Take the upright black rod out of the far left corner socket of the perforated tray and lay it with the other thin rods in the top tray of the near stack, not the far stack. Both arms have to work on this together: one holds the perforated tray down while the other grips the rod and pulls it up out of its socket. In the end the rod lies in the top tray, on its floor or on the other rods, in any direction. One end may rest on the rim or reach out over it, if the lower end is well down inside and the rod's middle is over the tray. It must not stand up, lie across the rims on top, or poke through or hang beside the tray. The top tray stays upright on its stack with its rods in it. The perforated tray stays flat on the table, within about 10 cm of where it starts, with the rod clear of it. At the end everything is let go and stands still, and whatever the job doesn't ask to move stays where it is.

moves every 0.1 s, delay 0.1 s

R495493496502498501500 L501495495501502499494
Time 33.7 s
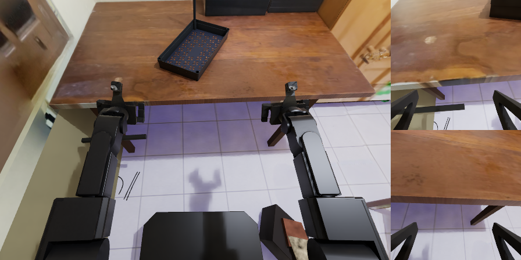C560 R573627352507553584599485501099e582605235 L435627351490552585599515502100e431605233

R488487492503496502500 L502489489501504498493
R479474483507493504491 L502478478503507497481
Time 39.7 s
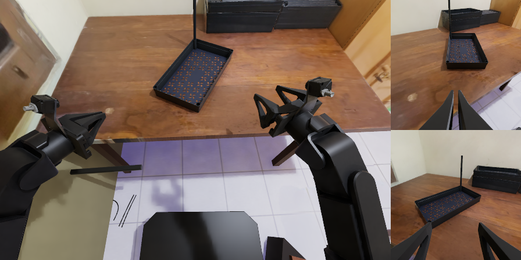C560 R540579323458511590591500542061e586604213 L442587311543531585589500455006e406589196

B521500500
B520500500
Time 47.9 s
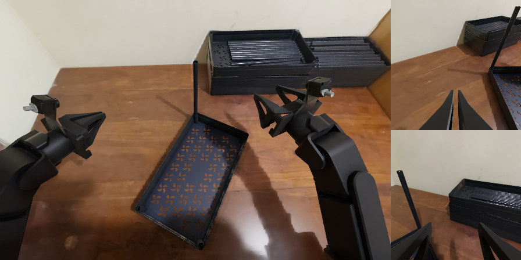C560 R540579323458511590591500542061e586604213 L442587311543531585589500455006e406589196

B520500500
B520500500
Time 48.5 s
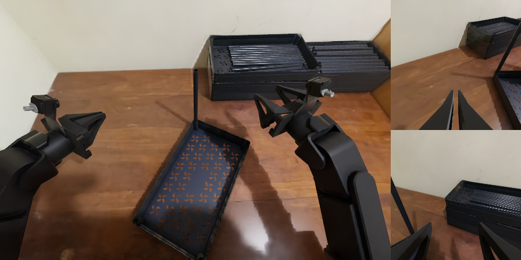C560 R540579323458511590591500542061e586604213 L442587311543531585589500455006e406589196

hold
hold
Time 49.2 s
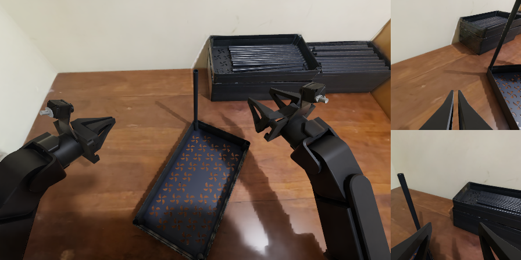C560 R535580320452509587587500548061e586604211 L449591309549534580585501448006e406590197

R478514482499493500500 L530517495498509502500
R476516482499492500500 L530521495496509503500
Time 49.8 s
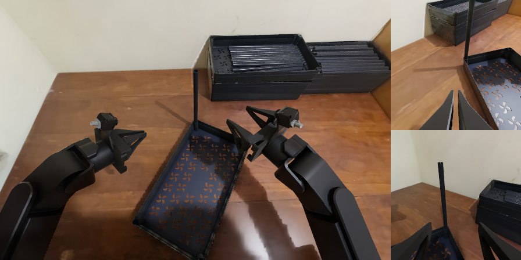C560 R523585310439508579579500561061e586603206 L466600305561541568574502432006e407592202

R469517501499493501500 L534521494497510502500
R481510503500496501500 L522514497497506501500
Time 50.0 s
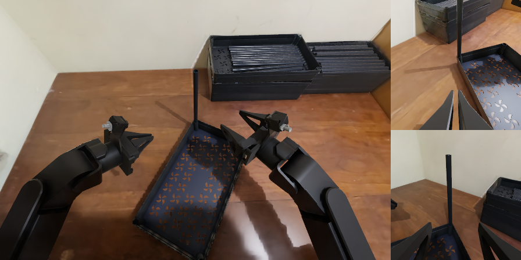C560 R518589309436510576576499565061e586603207 L471603303564544563569502428006e407593204

R485505511 L519513499498505501500
R484503516 L520513499498506502500
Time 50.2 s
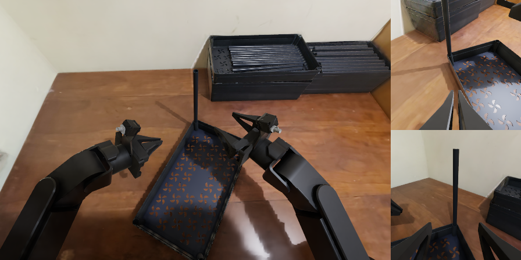C560 R516591310434510574574498567061e585603209 L475606302567546559566502425006e409594206

R482502518 L523514497497506501500
R485501515 L518511498498505501500
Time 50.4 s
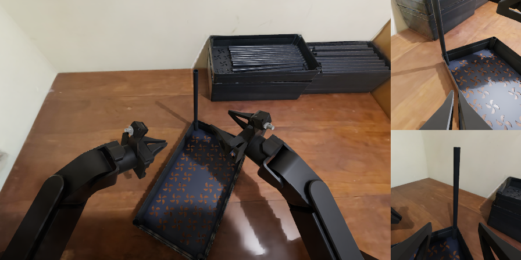C560 R513591312434510574574498567061e583605212 L479608302569547555562501422006e409595208

R488503511 L514511499499504501500
R490501508 L509507501
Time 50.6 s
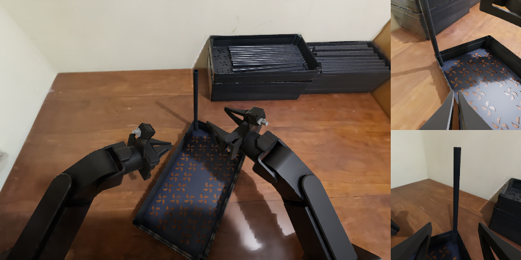C560 R511591314433509574574498567061e581605214 L482610301570548552560501420006e410596209

R491501508 L509506501499502501500
R491500508 L508506501
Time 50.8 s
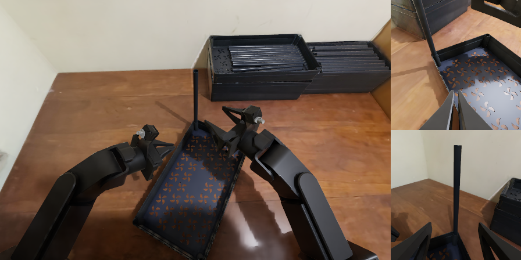C560 R510592315433510574574498567061e580606215 L484611300571549551558501419006e411596210

R491500508 L510506501499502501500
R491500508 L509506500499502500500
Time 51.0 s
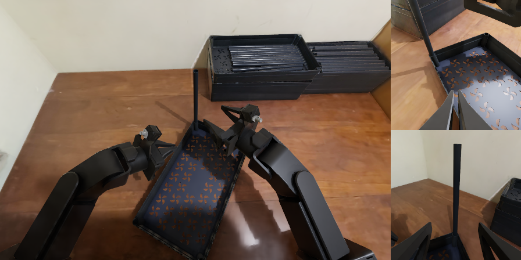C560 R509592316433510574574498567061e579606216 L485611300571550550557501418006e411597211

R491500508 L509505501499503500500
R491500508 L508506501
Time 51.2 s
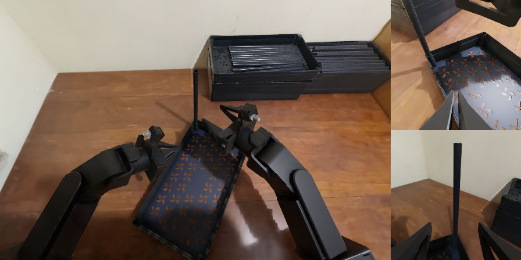C560 R508593317433510574574498567061e579606217 L486612300572550549556500417006e411597212

R492499505 L506504502
R494499504 L504503501
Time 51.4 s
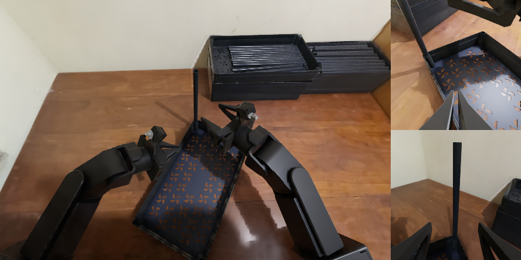C560 R508593318433510574574498567061e578607218 L487612300572550548555500416006e412597212

R495499503 L503503501
R495499503 L502503501
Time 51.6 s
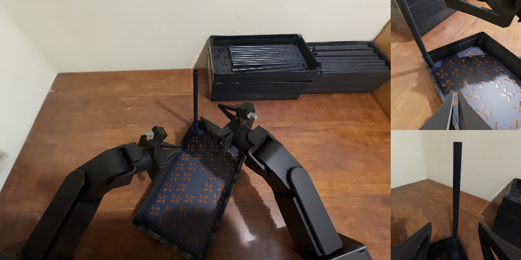C560 R507593318433510574574498567061e578607218 L487613300572550548555500416006e412597213

R495499503 L503503501
R495499503 L503503501
R496499502 L502502501
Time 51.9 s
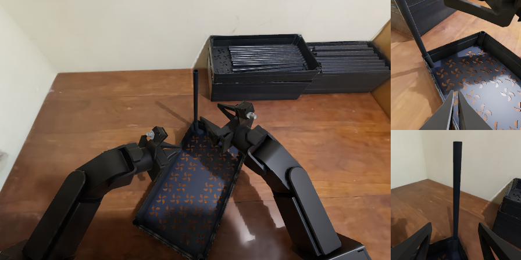C560 R507593318434509574574499567061e577607218 L488613300572550547555500416006e412597213

hold
hold
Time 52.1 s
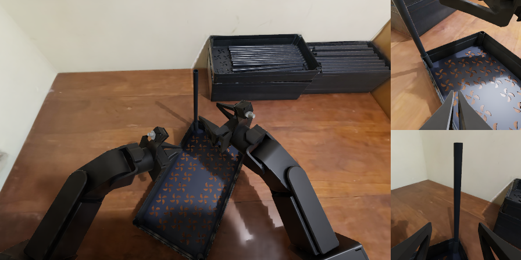C560 R506592319434509574574499567061e577607218 L488613300572551547555500416006e412598213

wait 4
R497500504 L500506501
R494501509 L500512501
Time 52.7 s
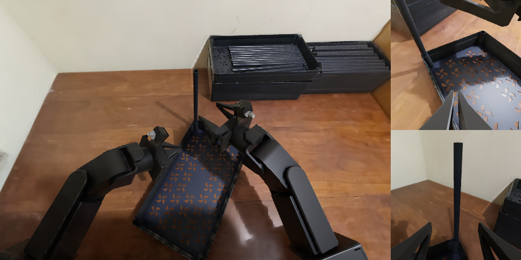C560 R506592319434509574574499567061e576607219 L488614300572550548555500416006e412598213

R489501515499500500491 L500518501
R487502516499500500491 L501520500
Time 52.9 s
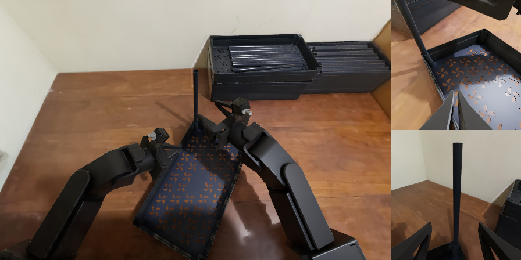C560 R505592321434509574575499567059e575608221 L488616301572550548555501416006e413598213

R490502511500500501495 L500515499
R492503509499500500494 L500512496
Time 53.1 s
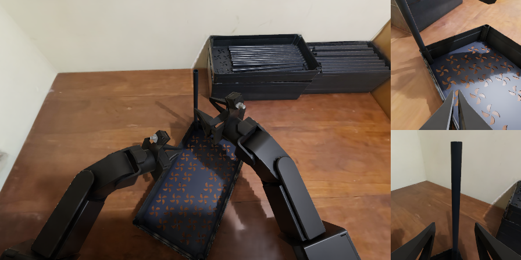C560 R502592324434509574575500567051e572608224 L488619301572550548555501416006e413598213

R493505509499500499494 L499511494
R492501510 L499512492
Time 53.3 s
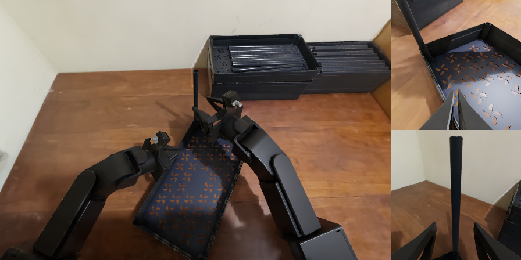C560 R501593326434510574575500567047e571608226 L488620301572550548555501416006e413598213

R494501508 L499512492
R497503504 L499511491
